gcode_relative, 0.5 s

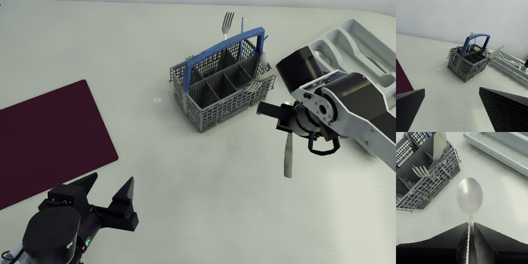R 355 -150 200, 36 -2 -93, -27 -96 -8, 7. L 228 192 232, 85 -28 -45, -20 -96 21, 69. Camera 13 50 833, 46 -2 -89, -1 -100 2

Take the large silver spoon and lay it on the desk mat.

T1 G91 G1 X-37.3 Y61.6 Z2.0 A0.3 B3.5 C-8.5 S0.0
T2 G91 G1 X-28.3 Y-66.0 Z13.3 A6.7 B9.2 C-6.4 S55.7
